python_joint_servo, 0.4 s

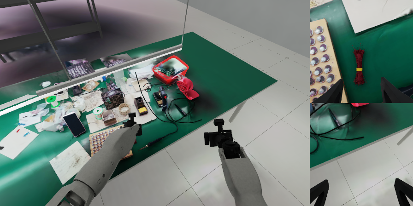R joints 7 -8 1 98 1 -41 1, 586 -271 213, 77 -6 -64, 4 -99 13, 89. L joints 22 20 -36 -68 64 42 -38, 661 183 109, 44 4 -90, 10 -100 0, 49. Torso joints -65. Base. Camera 160 59 950, 66 -1 -75, 0 -100 1
right.servo_j([0.117, -0.135, 0.013, 1.709, 0.011, -0.714, 0.012])
right.gripper.move(0.089)
left.servo_j([0.378, 0.355, -0.627, -1.186, 1.122, 0.725, -0.670])
left.gripper.move(0.049)
torso.move(-0.065)
base.move(0.000, 0.000, 0.000)

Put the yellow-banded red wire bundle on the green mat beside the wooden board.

left.servo_j([0.384, 0.371, -0.659, -1.183, 1.158, 0.713, -0.676])
left.gripper.move(0.050)
base.move(0.000, 0.000, 0.001)
